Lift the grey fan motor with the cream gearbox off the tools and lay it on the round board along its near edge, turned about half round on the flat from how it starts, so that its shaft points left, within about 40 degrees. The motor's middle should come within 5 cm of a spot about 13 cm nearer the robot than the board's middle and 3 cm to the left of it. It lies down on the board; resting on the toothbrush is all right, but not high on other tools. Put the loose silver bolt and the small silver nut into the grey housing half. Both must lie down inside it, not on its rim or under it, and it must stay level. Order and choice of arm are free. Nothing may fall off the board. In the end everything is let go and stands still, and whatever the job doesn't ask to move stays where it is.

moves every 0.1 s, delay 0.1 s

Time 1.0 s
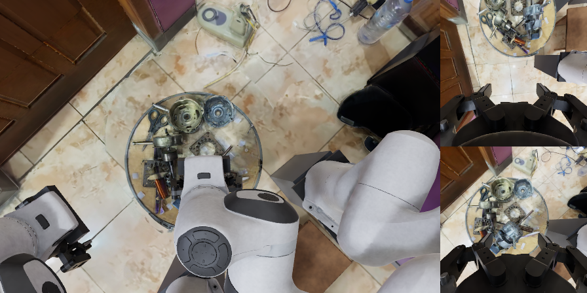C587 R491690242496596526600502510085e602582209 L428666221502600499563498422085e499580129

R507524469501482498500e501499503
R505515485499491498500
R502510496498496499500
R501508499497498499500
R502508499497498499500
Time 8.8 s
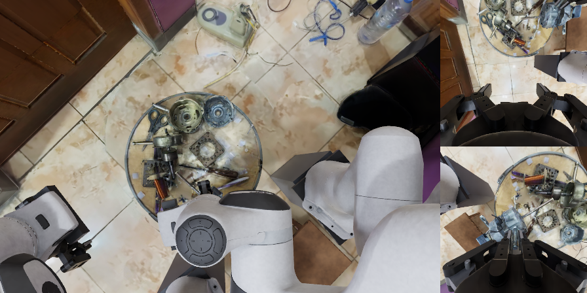C587 R494699227501600502470498595012e595575231 L428666221502600499563498422085e499580129

R497488494497435500490
R497488494497435500490
R497489494498435500490
R495495491498450500490
R492502488498464500490
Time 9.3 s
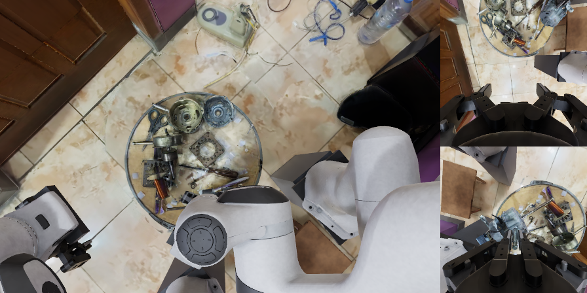C587 R494698227501600502409500542012e594575237 L428666221502600499563498422085e499580129

R489510485498472501490
R486516483498474500490
R488512487498481500490
R488512489498486500490
R488510492498489500490
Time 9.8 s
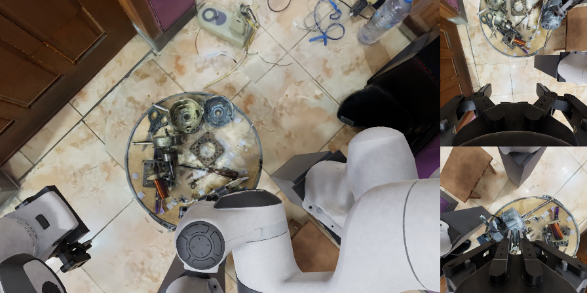C587 R493705223500600502400500510012e587573238 L428666221502600499563498422085e499580129

R487506493498490501490
R489505494498493501490
R489503495499495501490
R490501495499497501490
R491499496499497501490
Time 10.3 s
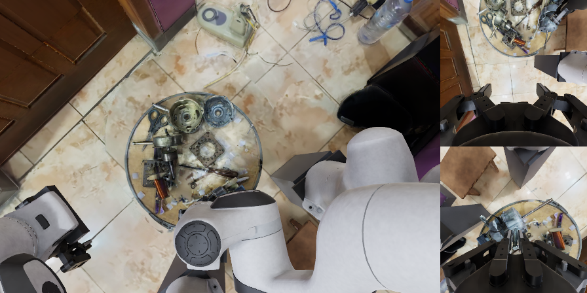C587 R492711222501600501400501502012e579572237 L428666221502600499563498422085e499580129

R491498496
R491499496
R491501496
R491502496
R492502496
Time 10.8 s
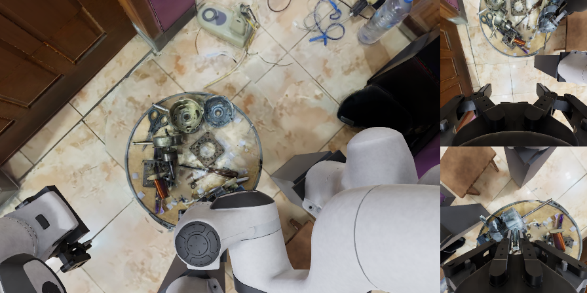C587 R491712222500600501400500501012e577572237 L428666221502600499563498422085e499580129

R492502497
R493502498
R493501498
R493501498
R494501499
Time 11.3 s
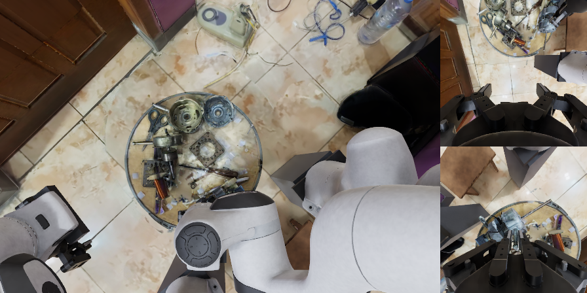C587 R491712221500600501400500500012e576572237 L428666221502600499563498422085e499580129

R495501499
R496501499
R496501499
R498500499
R499500499
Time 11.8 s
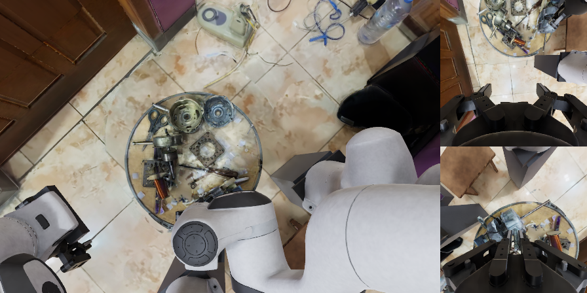C587 R489713221500600501400500499012e575572237 L428666221502600499563498422085e499580129

hold
hold
hold
R501500500499501500528
R501500500499501500528
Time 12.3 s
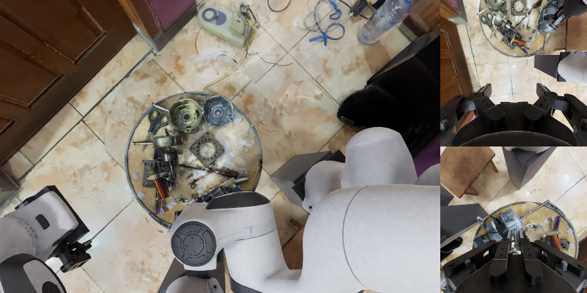C587 R489713221500600501400500499012e574572237 L428666221502600499563498422085e499580129

R501500500499501500528
R502499499499501499516
R503497498
R502496497
R502496497
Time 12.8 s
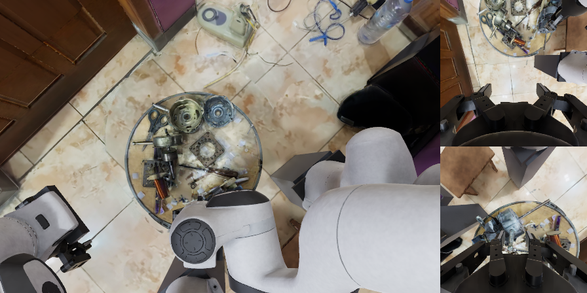C587 R489714221500600500400500499040e573572237 L428666221502600499563498422085e499580129

R502496498
R502496499
R503496499
R502496500
R502497500
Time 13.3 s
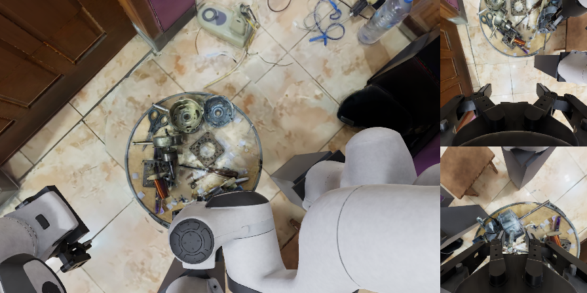C587 R489713221500600500400500500040e573572237 L428666221502600499563498422085e499580129

R502485500 L500500500500500500460
R502475500 L500500500500500500460
R501473500 L500500500500500500460
R500472500 L500500500500500500460
R501475500 L500500500500500500465
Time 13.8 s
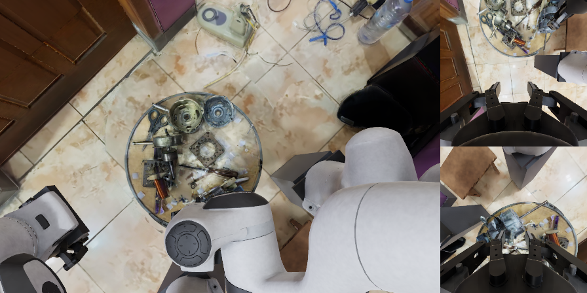C587 R489707221501600500400501500040e578572238 L428666221502600499563498422040e499580129

R502480500 L500500500500500500477
R502483501 L500500500500500500491
R501487501
R501489501
R501489501
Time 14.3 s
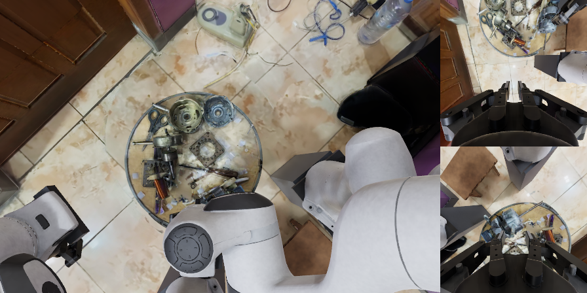C587 R489701221501600499400501500040e585573240 L428666221502600499563498422017e499580129

R501490501
R500490501
R500492501
R500495501
R501498501
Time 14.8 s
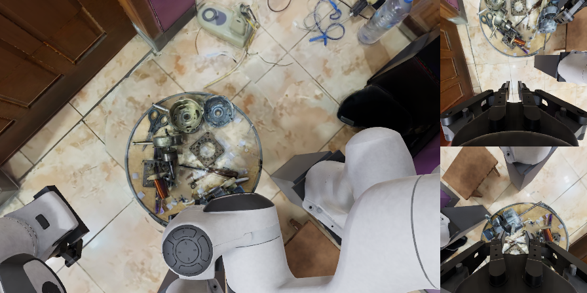C587 R489698221501600499400501500040e588574240 L428666221502600499563498422017e499580129

hold
hold
hold
hold
R498495511501503501500e506501500
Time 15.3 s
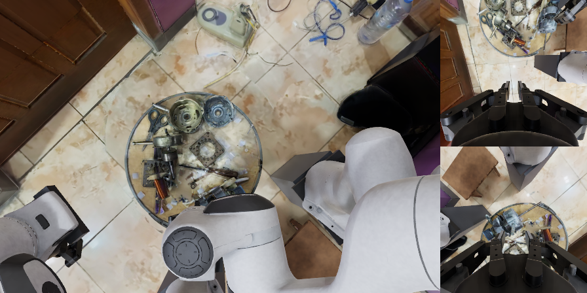C587 R489698220501600499400501499040e589574241 L428666221502600499563498422017e499580129

R493483535501512502500e516503504
R490465571502525503500e530507507
R494445614503539504500e546513510
R497452596503532504500e540511509
R516444618503540504500e551517506
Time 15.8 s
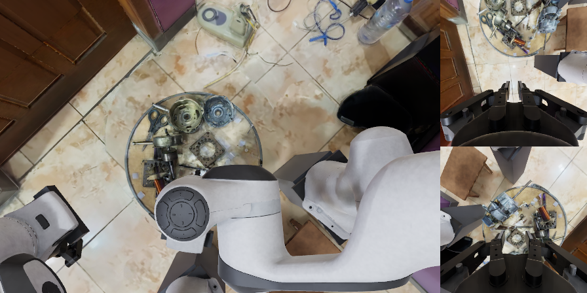C587 R487689240499600500402499522040e596575241 L428666221502600499563498422017e499580129

R544441637503550503500e559524501
R540457607503541502500e545519500
R568456621502547502500e553526494
R598461622501554501500e556533486
R580474591501543500500e542526489
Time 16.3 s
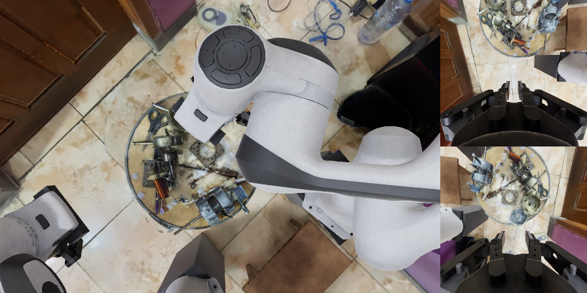C587 R504669285498600503428497569040e615583240 L428666221502600499563498422017e499580129

R599478587499546501500e544531483
R608487572499546500500e542534480
R610494562499545498500e537533480
R587498544499535499500e528527484
R549500524500522500500e517517493
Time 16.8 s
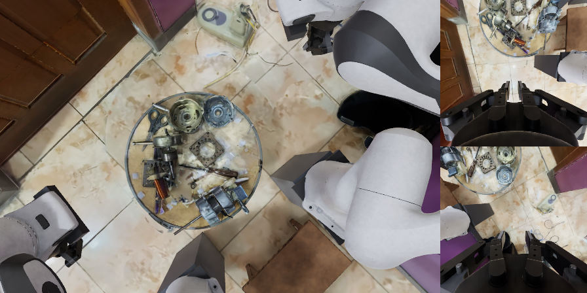C587 R544662315499600499477500597040e630594232 L428666221502600499563498422017e499580129

R518501512501512499500
R502502508502507497500
R498504508503505496500
R499504508503504496500
R500504509503503496500
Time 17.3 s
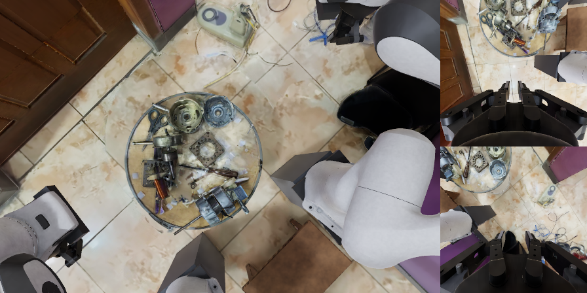C587 R553661317497600498489502599040e634599229 L428666221502600499563498422017e499580129

R500504507502502497500
R500504505
R500504504
R501503503
R501502503
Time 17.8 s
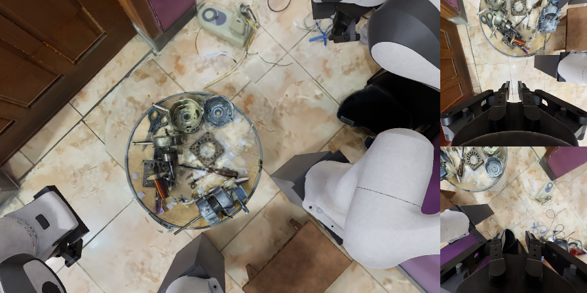C587 R553662319500600500491499600040e634599230 L428666221502600499563498422017e499580129

R500501502
R499500502
R499500502
R499499502
R499499502
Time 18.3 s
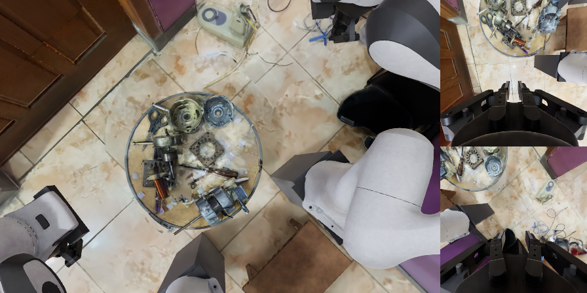C587 R553662319500600500491500600040e634598231 L428666221502600499563498422017e499580129

R500498502
R500498501
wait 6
L501501502e498499501
L503503509500499500500e493497503
L506507520500498500500e486493508
L511513534500496500500e476489514
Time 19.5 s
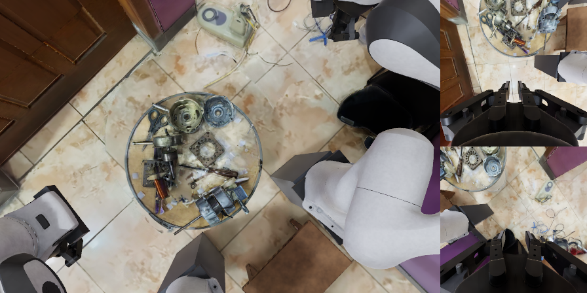C587 R553662320500600501491499600040e634598231 L428666222502600499563498422017e499580129

L518520547499494500500e466485524
L525527559498492500500e458481535
L533534568498491499500e453480547
L541539574497490499500e453480558
L550545577497490499500e456483568
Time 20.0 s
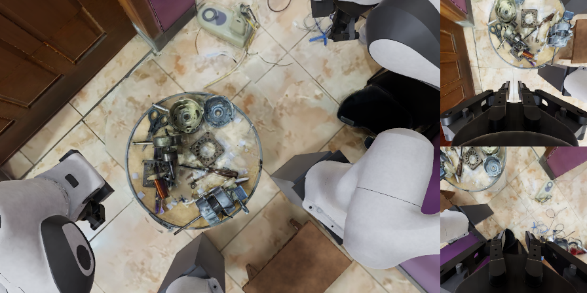C587 R553662320500600501491499600040e634598231 L437672238501600501569500427017e490576135

L560550576497489500500e462487576
L570555573498489500500e470493582
L579560567498488500500e480499585
L586563559498488500500e490505586
L590565550498488500500e500510585
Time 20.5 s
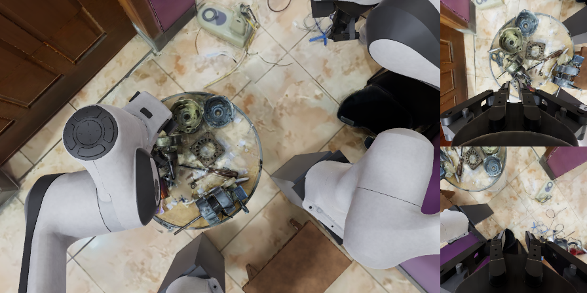C587 R553662320500600501491499600040e634598231 L463690263501600501578500437017e479573158

L591566541498489500500e510515581
L590565531499489500500e517519576
L586563522499490501500e523522568
L579559514499491501500e528524559
L568553508500492501500e529523549
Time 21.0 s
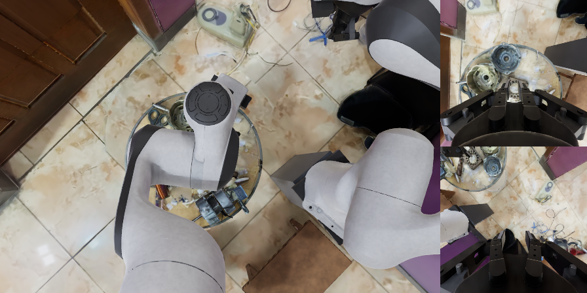C587 R553662320500600501491499600040e634598231 L502715274501600500585499448017e483578184

L555545505500493501500e527522540
L539536504500494501500e522518530
L524525504500495501500e516514521
L510515506501496501500e510509513
L502508506501497501500
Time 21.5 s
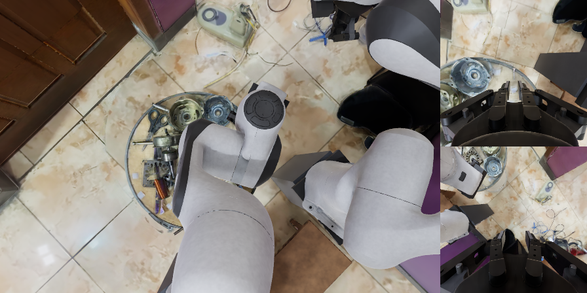C587 R553662319500600500491500600040e634598231 L519727273501600499588499452017e491583195

L499504506
L499503505
L500503504
L501503503
L501504503
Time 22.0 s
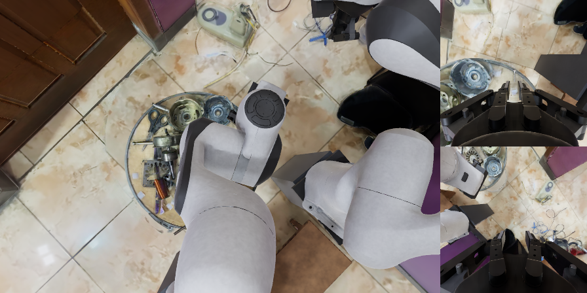C587 R553662319500600500491500600040e634598231 L519727274501600500589499453017e491584196

L501504502
L501504502
L500503502
hold
hold
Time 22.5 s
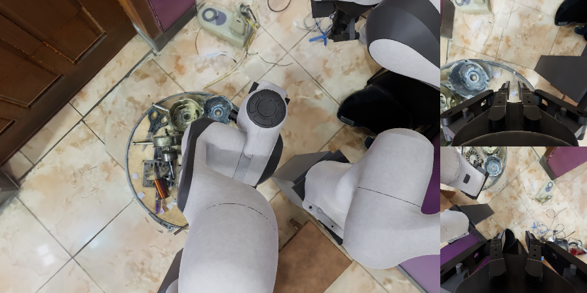C587 R553662319500600500491500600040e634598231 L519728274500600500589500454017e492584196

hold
L499498499
L499498499
L499498499
L499498499
L499498499
L499498499
L500503498
L500508498
L500513498
L501518497
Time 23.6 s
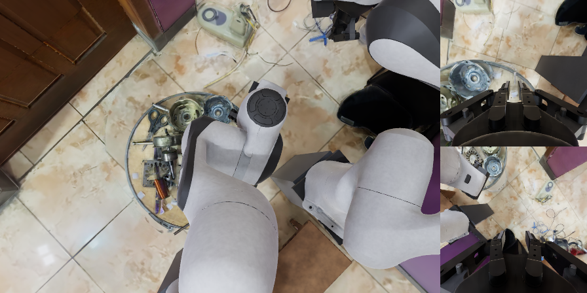C587 R553662319500600500491500600040e634598231 L519729275500600500589500454017e492585197

L501521497
L501521497
L501517497
L501514498
L502513499
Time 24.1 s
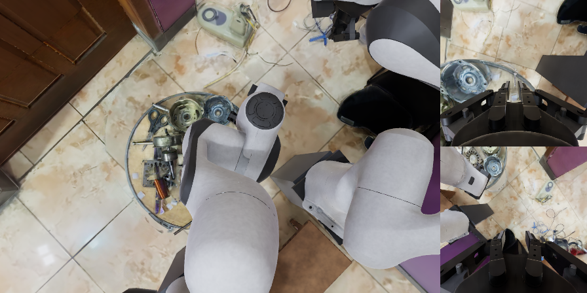C587 R553662319500600500491500600040e634598231 L519734274500600500589500454017e493587200

L502511500
L502511500
L502510500
L502509500
L502508501
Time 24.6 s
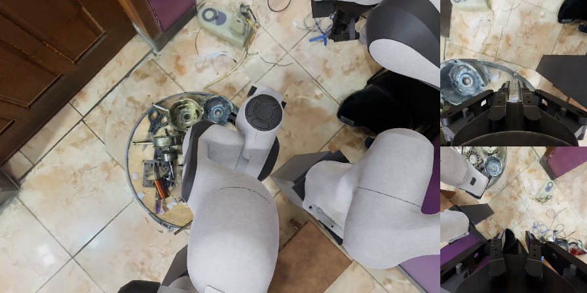C587 R553662319500600500491500600040e634598231 L519736274500600500589500454017e494588202

L502506501
L502505501
L503504501
L503504501
L503504501
L502503501
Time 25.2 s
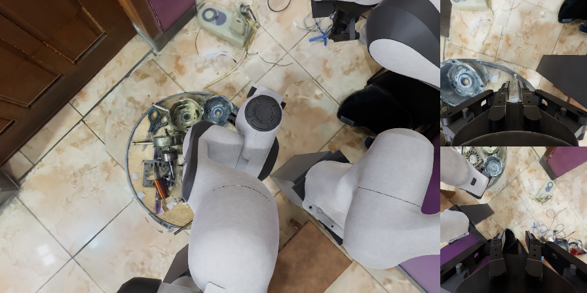C587 R553662319500600500491500600040e634598231 L519737274500600500589500454017e494589202

L502502501
L502501500
hold
hold
hold
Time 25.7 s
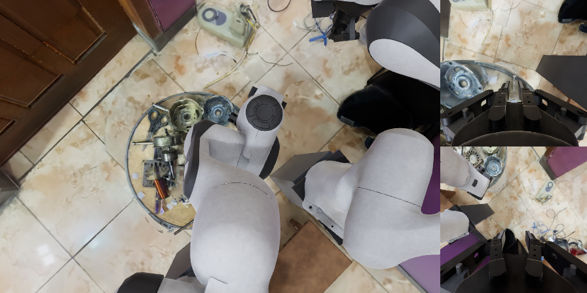C587 R553662319500600500491500600040e634598231 L519738274500600500589500454017e495589203

hold
hold
L499499500500500500483
L499499500500500500483
L499499500500500500486
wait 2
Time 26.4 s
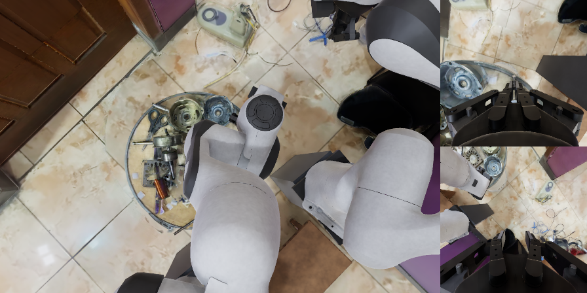C587 R553662319500600500491500600040e634598231 L519738274500600500589500454004e494589203

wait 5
L499491500
L499482500
L498471500
L497462499
L487460503
L478463507
L466474512
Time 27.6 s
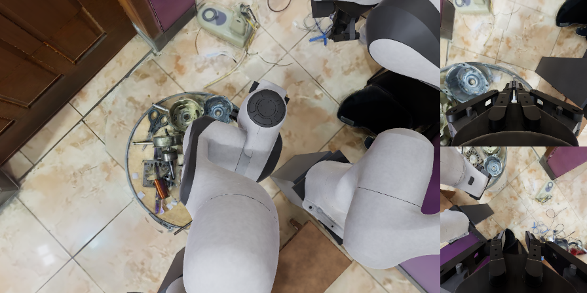C587 R553662319500600500491500600040e634598231 L519730276500600501589500455004e492586199

L459485516
L461493516498503500496
L462500517498503500496
L464503519498503500496
L471506517498503500496
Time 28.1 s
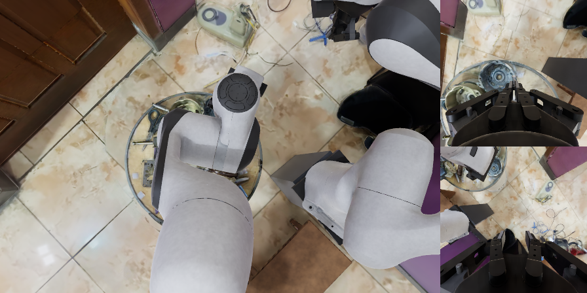C587 R553662319500600500491500600040e634598231 L505724282500600502590501456004e488584197

L475511517498503500496
L479515515498503499496
L486514511497503499496
L492518507498502499496
L498519505498502499496
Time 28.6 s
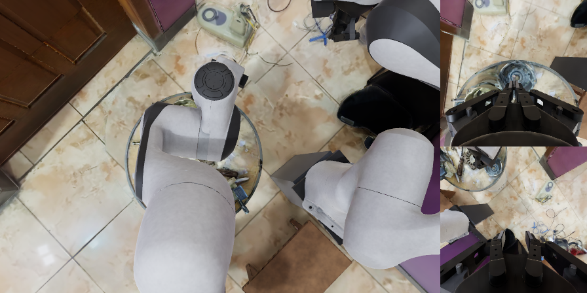C587 R553662319500600500491500600040e634598231 L495726287499600501590502455004e485586201

L501519503499502499496
L502518504
L502516504
L502515504500502498496
L503512504500502498496
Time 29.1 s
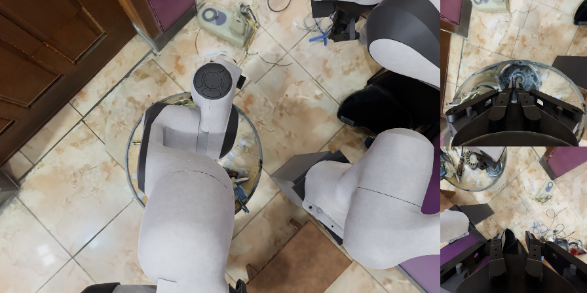C587 R553662319500600500491500600040e634598231 L494732287498600500590502456004e486589205

L503512504500502498496
L503512504499502498496
L503510504499502498496
L503508504500502498496
L503506504500502498496
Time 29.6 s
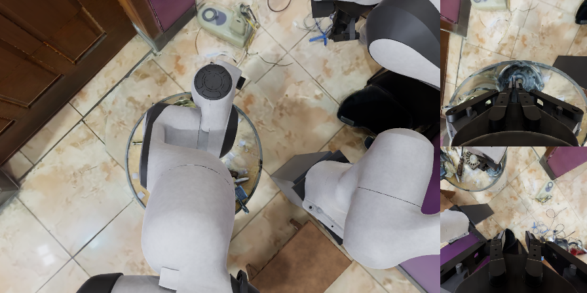C587 R553662319500600500491500600040e634598231 L494735287498600500590502456004e486590206

L503505503500502498496
L503504503500502498496
L503504503500502498496
L503504503
L502503502
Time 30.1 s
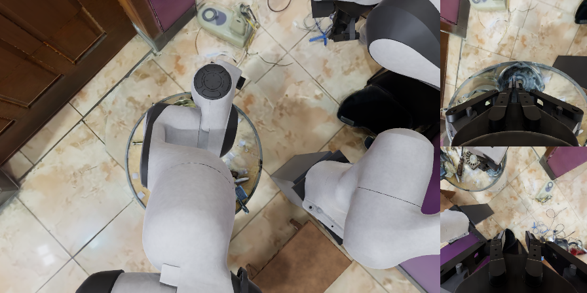C587 R553662319500600500491500600040e634598231 L495735288499600500589501454004e486591207

L502503501
L501503500
L501503499
L500502499
L499502498
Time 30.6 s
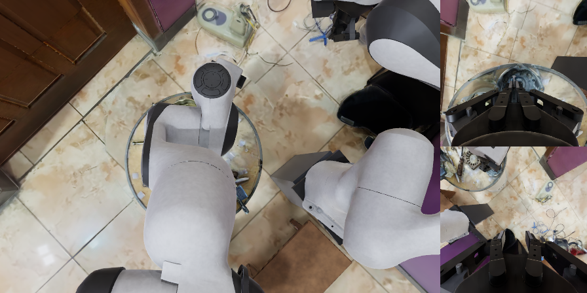C587 R553662319500600500491500600040e634598231 L495735289500600500589500454004e486591208

L499502498
L499502498
L499502498
L499502498
L499501498
L499501498499500500514
L499501498499500500506
